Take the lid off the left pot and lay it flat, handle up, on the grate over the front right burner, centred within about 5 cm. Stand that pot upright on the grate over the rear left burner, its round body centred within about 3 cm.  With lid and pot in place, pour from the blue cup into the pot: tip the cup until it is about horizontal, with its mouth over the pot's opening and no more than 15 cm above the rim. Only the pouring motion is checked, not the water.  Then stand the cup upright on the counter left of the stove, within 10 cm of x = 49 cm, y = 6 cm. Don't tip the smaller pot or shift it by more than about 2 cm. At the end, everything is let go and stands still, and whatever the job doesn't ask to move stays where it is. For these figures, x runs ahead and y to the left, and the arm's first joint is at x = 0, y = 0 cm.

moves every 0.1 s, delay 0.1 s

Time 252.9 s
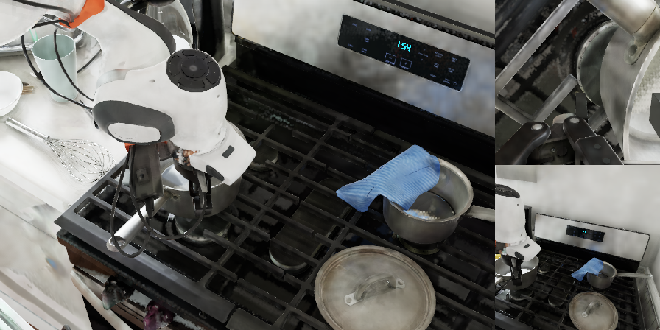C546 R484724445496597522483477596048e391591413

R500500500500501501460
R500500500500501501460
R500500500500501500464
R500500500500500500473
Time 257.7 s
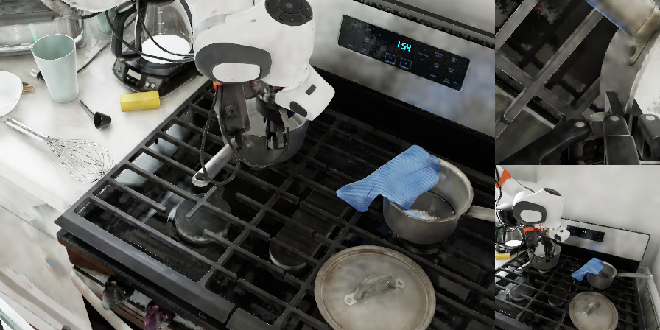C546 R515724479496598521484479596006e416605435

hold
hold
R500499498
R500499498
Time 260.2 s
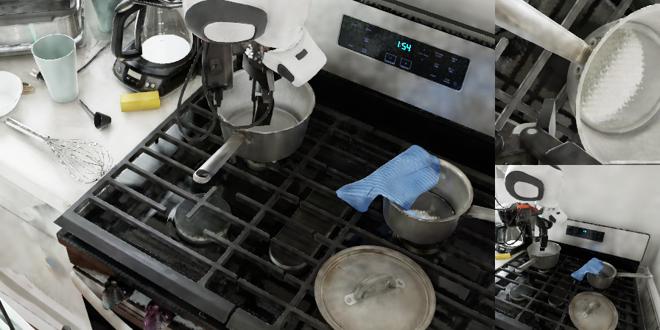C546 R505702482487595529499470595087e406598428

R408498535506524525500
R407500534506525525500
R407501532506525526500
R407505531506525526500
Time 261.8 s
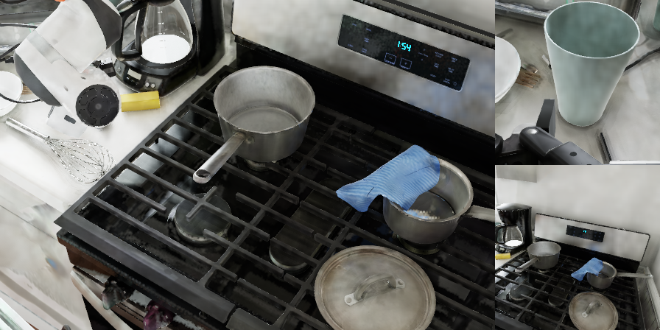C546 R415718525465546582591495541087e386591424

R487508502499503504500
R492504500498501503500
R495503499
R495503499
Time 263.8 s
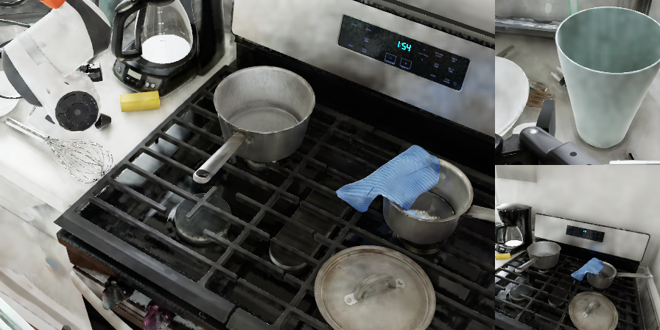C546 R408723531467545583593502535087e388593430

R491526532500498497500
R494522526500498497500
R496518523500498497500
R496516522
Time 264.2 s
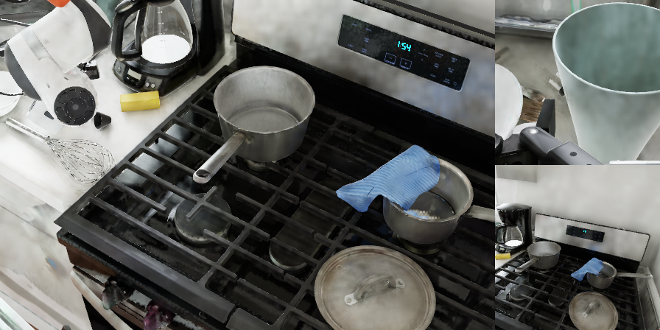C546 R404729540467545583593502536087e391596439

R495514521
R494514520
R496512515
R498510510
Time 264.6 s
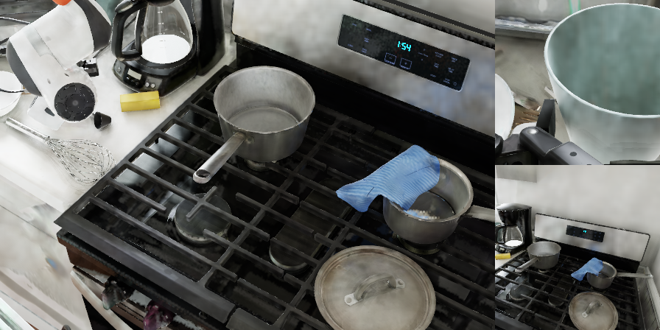C546 R403731545467545583593502536087e392598444

R500507507
R501506505
R500504504
R500504503
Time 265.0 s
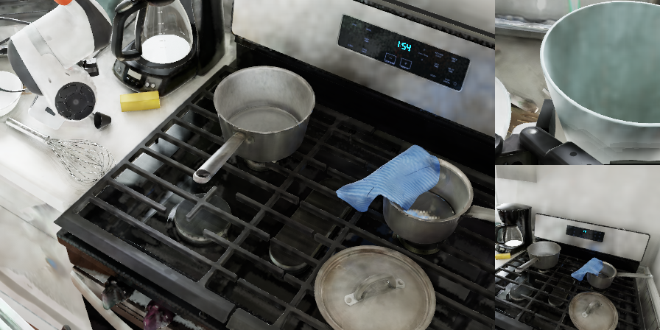C546 R403732546467546582593502537087e392599446

R500504503
R501503502
R501502501
R502501500
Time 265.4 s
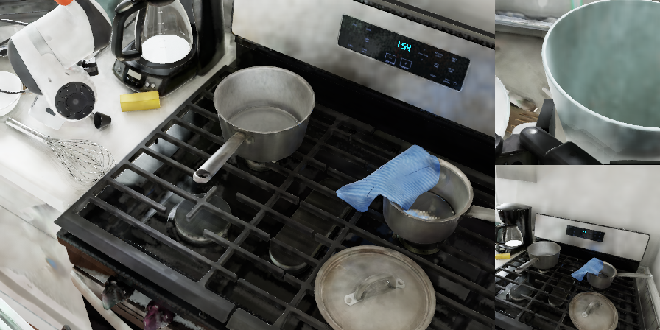C546 R402733547466546582593500538087e393600447

R502499499
R502499499
hold
hold
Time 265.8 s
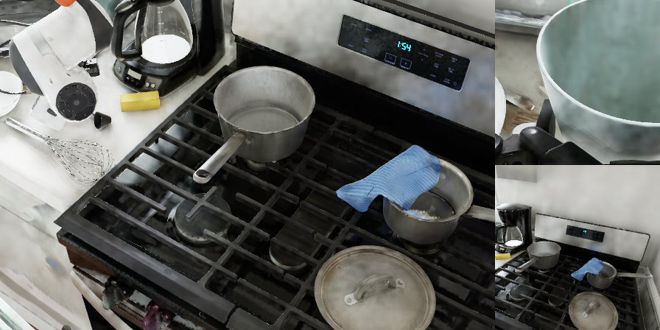C546 R403734547467546582593500537087e393600447

hold
R499499500
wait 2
R499499500500500501460
R499499500500500501460
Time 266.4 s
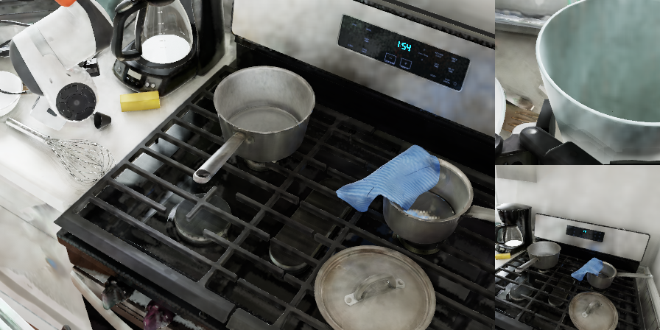C546 R403734547467546582593500537086e393600447

R499499500500500501460
R499499499500500501460
R499499499500500501460
R499499499500500501460
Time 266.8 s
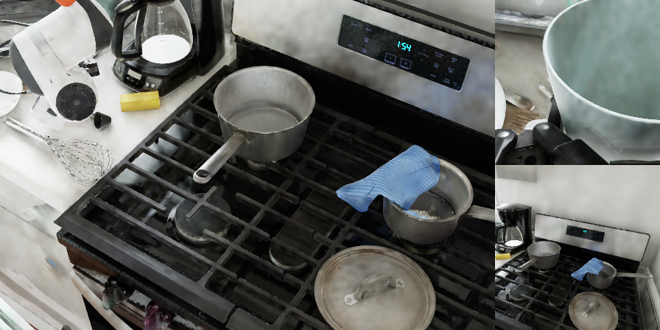C546 R403734547467546582593500537076e393600447

hold
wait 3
R499492499
R499485499
R500470498
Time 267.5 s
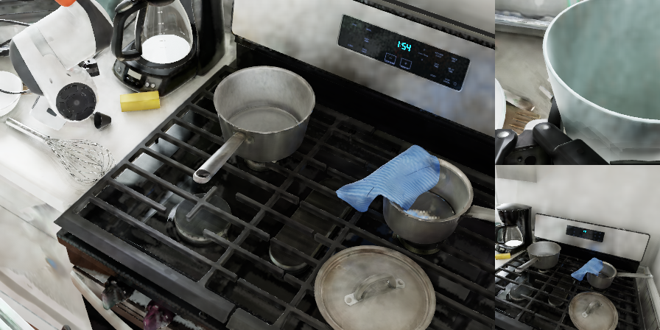C546 R403733547467546582593501537076e393600446

R500457496
R504443490
R508435484500501498490
R524436472499503498490
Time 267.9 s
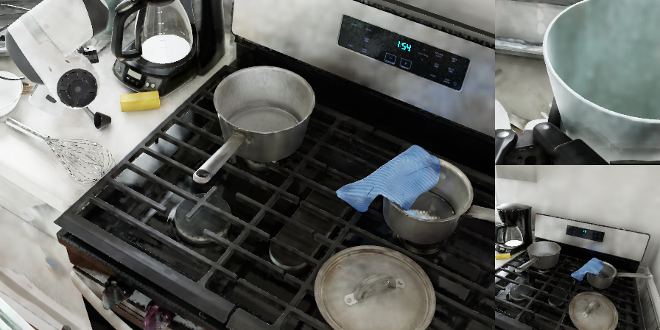C546 R403723548465544583593502538076e390596440

R538441461499504498490
R552452451499506498490
R561462446500507499490
R564469447500507500490
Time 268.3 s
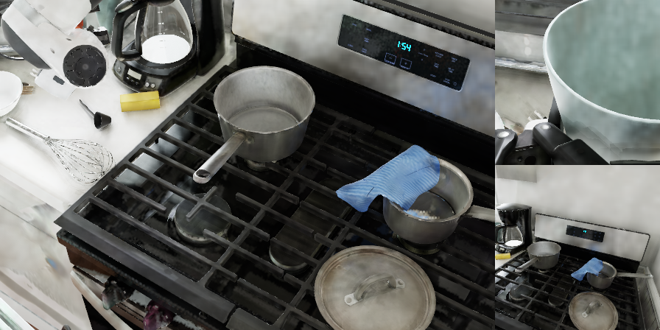C546 R416708539469546583594501534076e384591424

R563472450501506500490
R565474457501505501490
R567475463501505501490
R573477472501506504490
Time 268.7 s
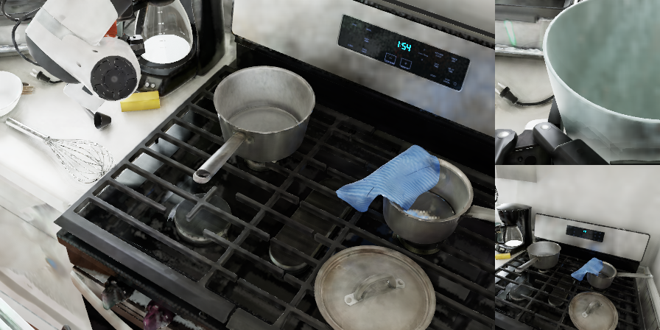C546 R436701524476546585596500527076e382590416

R578479480500507507490
R575486488498510515490
R572493493496512523490
R562500498495513529490
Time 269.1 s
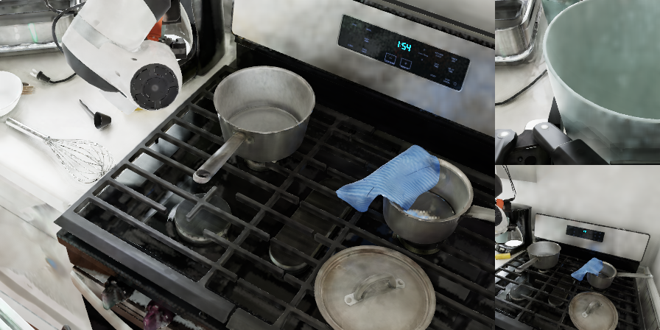C546 R458693516481543588598509517076e386591415

R556503500494513532490
R548505501494513533490
R543505501494513534490
R537504501495513534490
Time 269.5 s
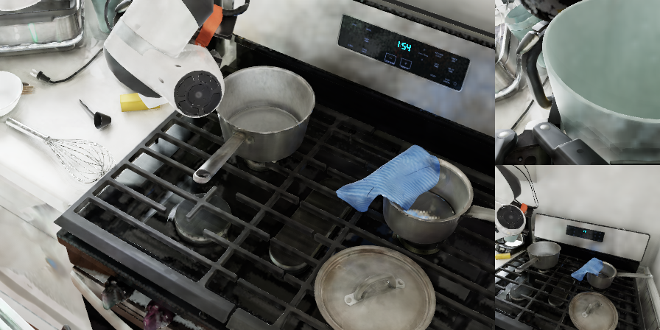C546 R472692514481541589591541501076e395593421

R533503501495512534490
R529503500495512534490
R526503500495512534490
R524503500495512534490
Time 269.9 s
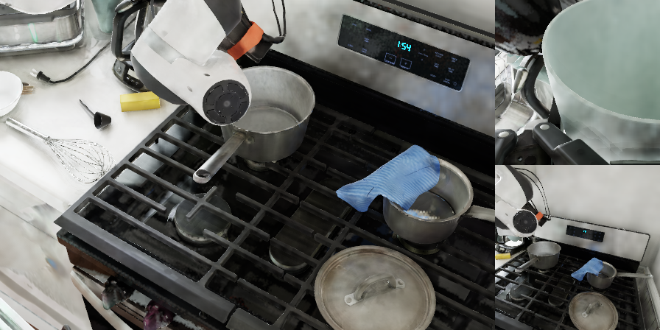C546 R480693514479538590570570486076e402595425

R523502500496512535490
R522502501496512535490
R522502501497513534490
R522502502497513534490
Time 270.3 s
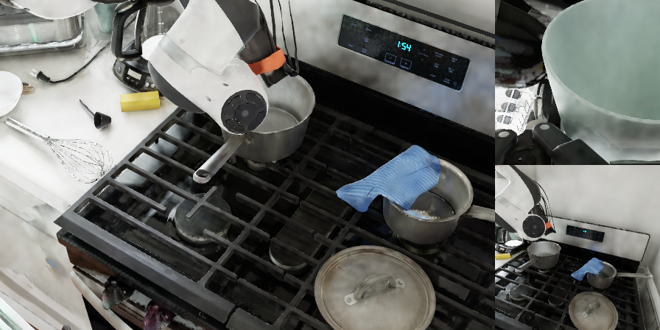C546 R484693513477535591538589475076e406598427

R522501502497513534490
R521501502497512531490
R520500502498511528490
R518500502499509522490
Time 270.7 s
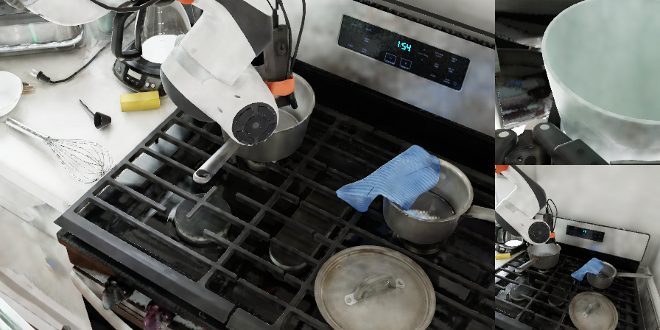C546 R488694512478532592502595468076e410600429

R515500502499507517490
R512500502500504510490
R510499503501502505490
R509498503
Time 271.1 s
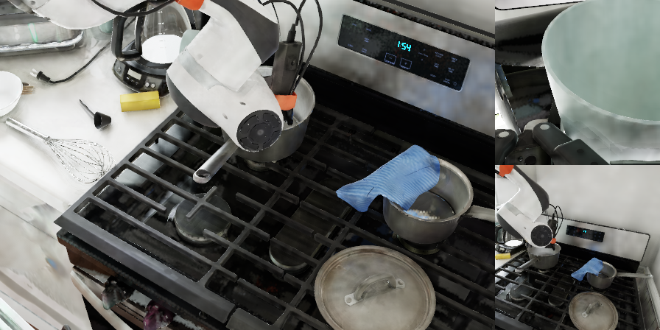C546 R490694512479530593484593466076e411601430

R509498503
R509498503
R509498503
R507499503
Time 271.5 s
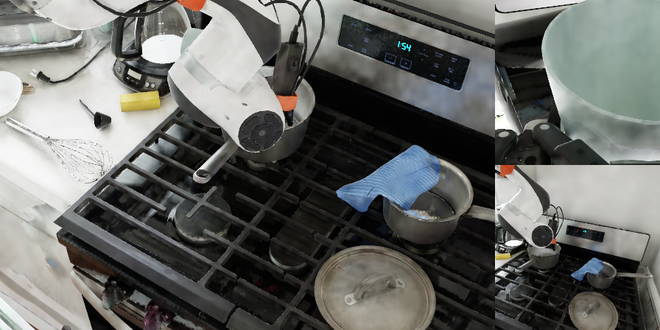C546 R491694512479529593482593467076e412601430

R505501502
R502501502
hold
hold
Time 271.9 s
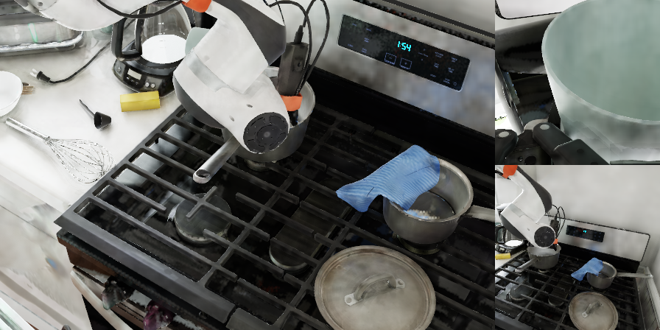C546 R493694512479528594482593468076e413602431

hold
hold
hold
hold
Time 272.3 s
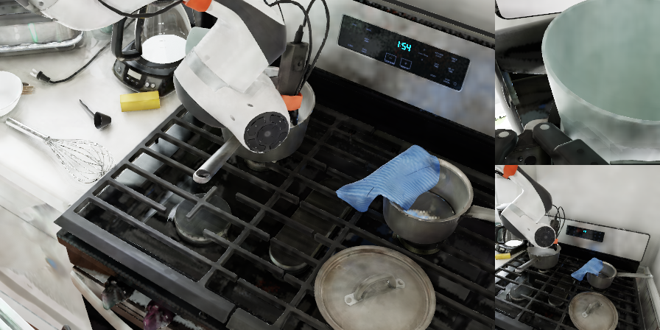C546 R493694513479528593482593468076e413602431

hold
hold
R497500499500498494490
R495499500501497490490
R492499500502493481490
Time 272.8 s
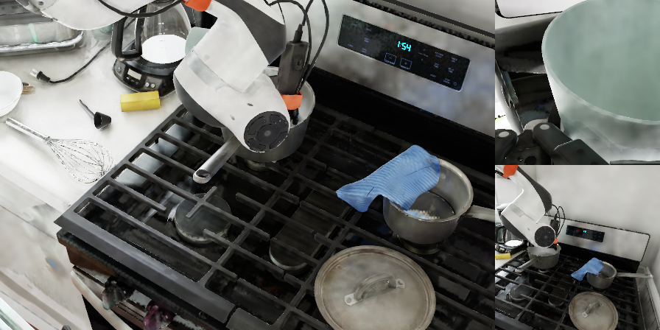C546 R493694513478529593484593468076e413602431

R488499501502491474490
R485498500503488467490
R481498499502486461490
R478499498502485458490
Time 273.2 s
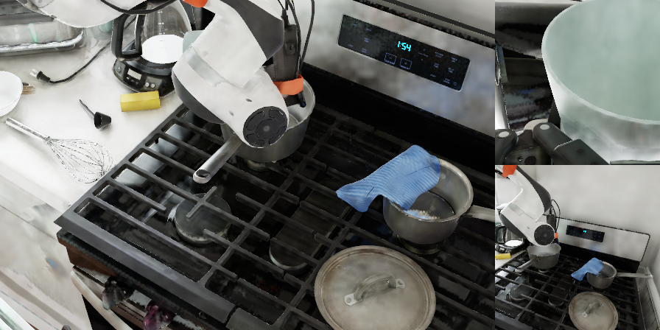C546 R491694514477529593506596472076e413602431

R477499497502485457490
R475499497503485456490
R473499497503485456490
R470500497503484456490
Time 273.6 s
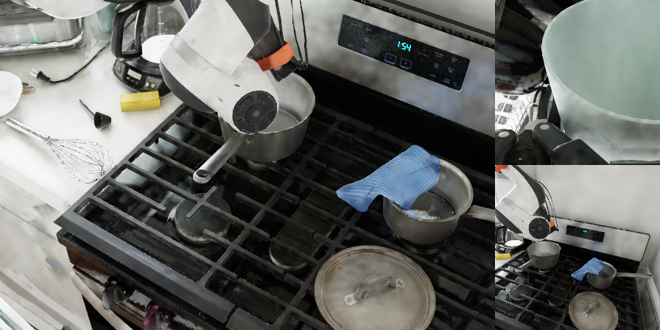C546 R487693515477534591553583482076e408599430

R467500498503484456490
R460500498503483457490
R454501498503482457490
R446503499503481457490
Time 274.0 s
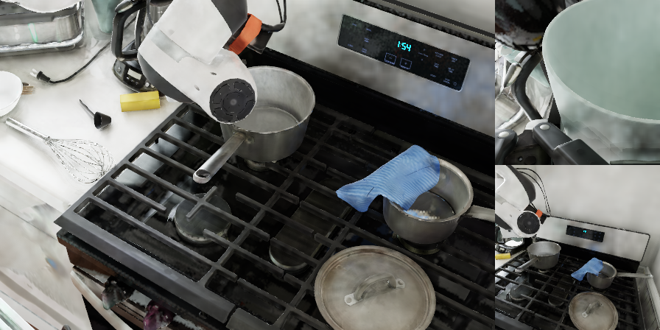C546 R479693517478538590585553498076e402596427

R441505499503481457490
R433515502502483463490
R427523505502484468490
R430537508501488478490
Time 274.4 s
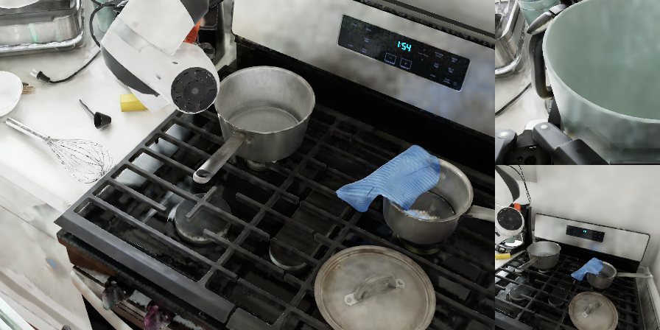C546 R464696519477542588597515518076e395593423

R435549510500492487490
R454559506499496493490
R471566502498498496490
R488566499498499497490
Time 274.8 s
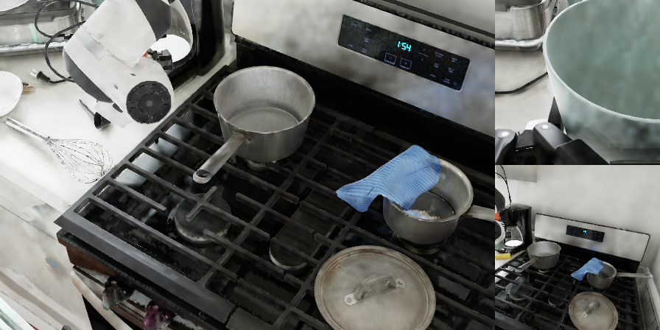C546 R445709523475543587596502527076e392593424

R497564498498499497490
R500552500
R501541503
R502528505
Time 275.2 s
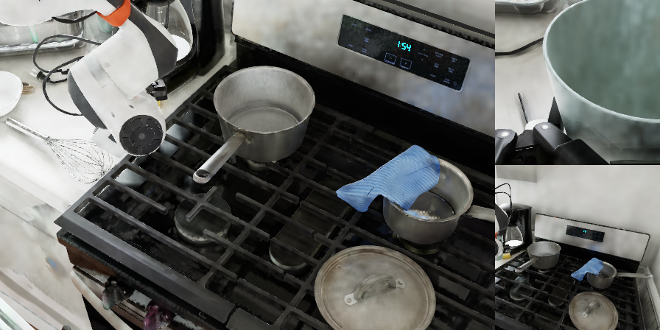C546 R443725521476545586596501527076e399596433

R502519505
R502513504
R501510503
R500507503
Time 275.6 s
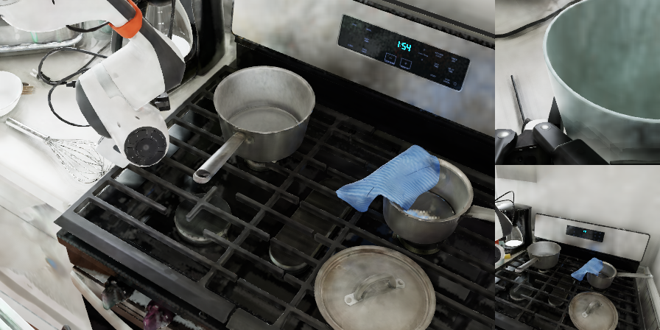C546 R443732522476546586596500527076e404600438

R499504502
R499502502
R499501502
R499501502
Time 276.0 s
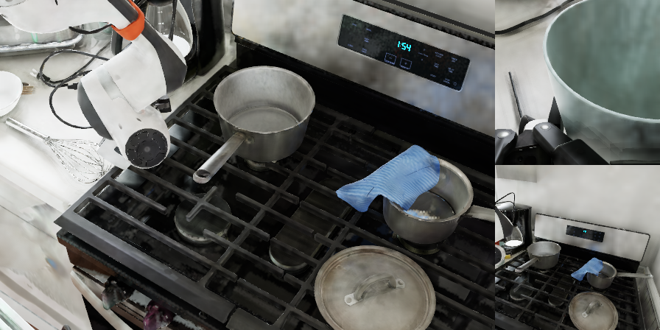C546 R444733522476546586596500527076e405601439

R499501502
R499501501
hold
hold
hold
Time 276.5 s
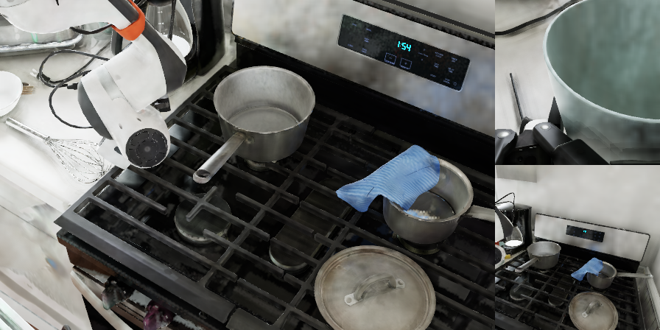C546 R443734522475545586596500528076e405601439

R500500500500500500514
R500500500500500500511
R500500500500500500511
R500500499500500500507
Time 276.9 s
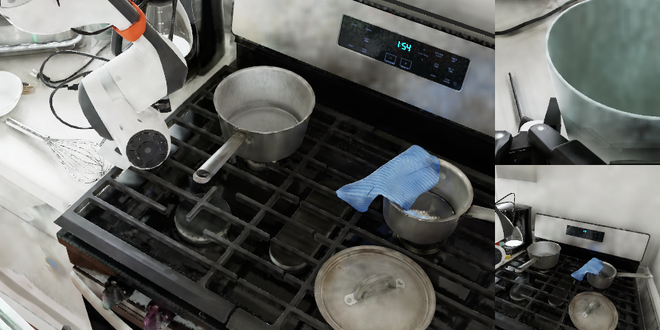C546 R443734522475545586596500528084e405601439

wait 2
R501496492
R503493486
R505489477
R505484471
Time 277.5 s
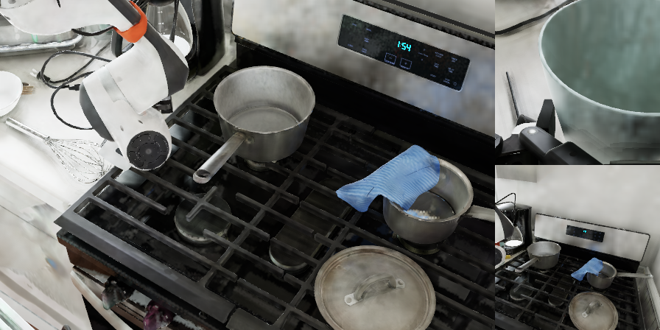C546 R445733521476545586596500527087e405601438

R506476460
R505470453
R504469454
R501470459
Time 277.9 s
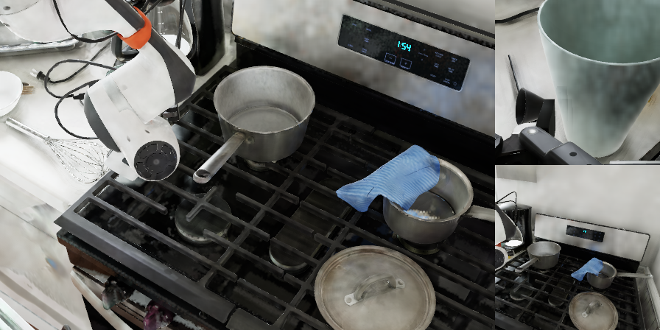C546 R448731513476545586596498528087e405599435

R496477472
R492484484499500503500
R490489492498500503500
R490493495498499503500
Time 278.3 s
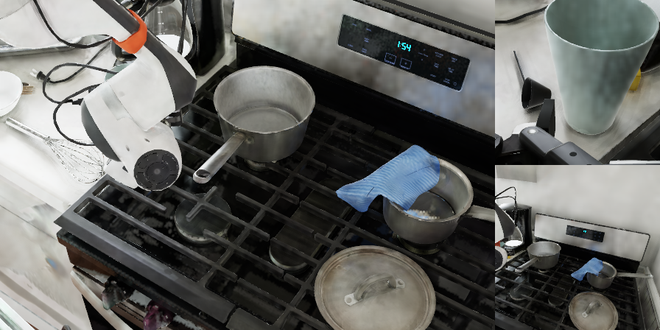C546 R451725504477545587596498527087e402596428

R491494496498499503500
R492494496498499502500
R494494497
R496495497
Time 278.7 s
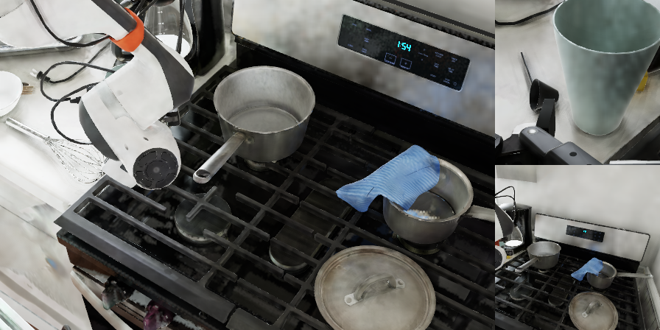C546 R449724504475545586596500528087e401596427

R498497498
hold
R500502500
R501504500
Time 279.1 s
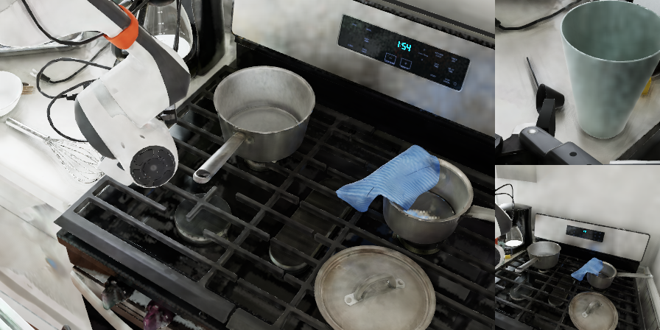C546 R448722503475545586596500528087e399595425

R502504500
R502504500
R502503500
R502502501
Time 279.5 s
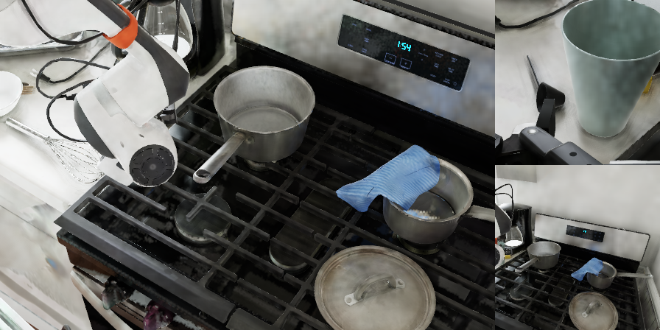C546 R448723503475545586596500528087e399595425

R502502501
R502502501
R501502501
R501502501
R501502501
R501502501
R502501501
R502501501
R502500501
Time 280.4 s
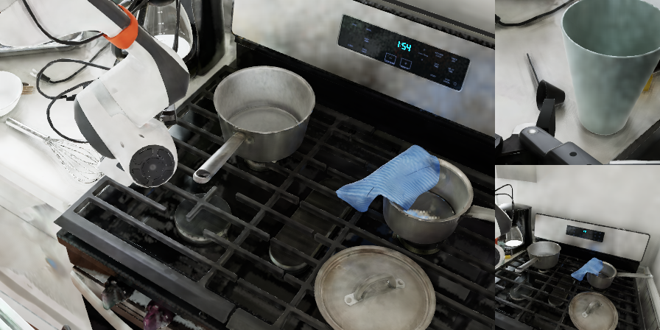C546 R448723503475546585596500528087e399595425

hold
hold
hold
hold
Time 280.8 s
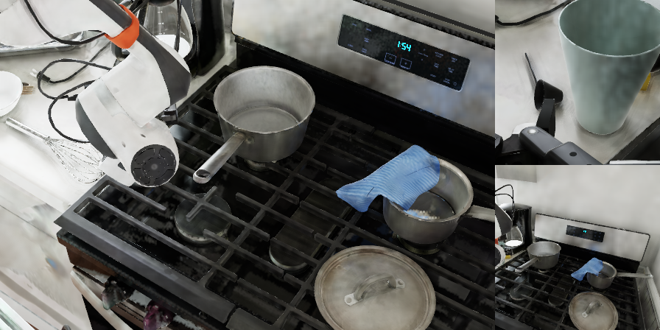C546 R449723503475546585596500528087e400595426

done
